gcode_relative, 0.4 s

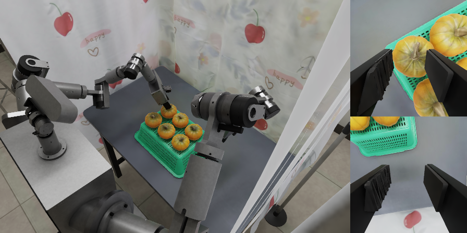R 499 -187 236, 4 21 -98, 99 -15 1, 47. L 475 155 184, 32 -17 -93, -50 -87 -1, 42. Camera -75 -477 1065, 45 47 -76, 72 -69 0

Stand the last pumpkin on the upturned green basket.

T1 G91 G1 X0.0 Y0.0 Z0.0 A0.0 B0.0 C0.0 S46.2
T2 G91 G1 X0.8 Y50.9 Z60.2 A-0.2 B-0.1 C0.1 S46.3
